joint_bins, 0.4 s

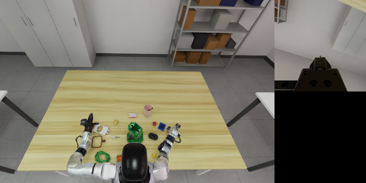R joints -49 -20 -46 42 1 63 -16, 350 -344 28, 38 -34 -86, 67 74 1, 84. L joints -14 89 -37 -4 -108 -34 -3, 368 317 265, 100 1 10, 2 94 -33, 0. Camera -130 5 1116, 65 -2 -76, 0 -100 3

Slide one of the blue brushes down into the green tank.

122 120 128 159 127 107 131 254 128 128 128 128 128 128 128 0
